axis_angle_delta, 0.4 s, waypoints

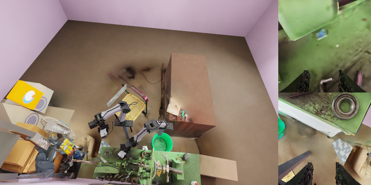R 177 -363 179, 41 20 -89, 43 -90 0, 28. L 363 -203 40, 62 -45 -64, -57 -82 2, 35. Camera 468 -17 1470, -52 -4 -85, -7 100 0

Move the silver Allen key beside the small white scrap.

right gripper: 2.9
left position: -0.1 0.2 -0.2; rotation: 0.68 0.72 -0.11 0.6; gripper: 3.6
